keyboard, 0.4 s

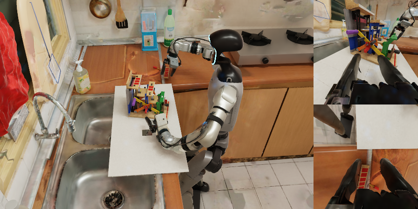R 62 858 1317, -27 94 -22, -96 -29 -4, 44. L -20 852 930, -41 1 91, 91 -3 41, 39. Camera 919, 0 64 77, 100 0 0

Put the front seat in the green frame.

R> d4 w12 i3 e1 l3
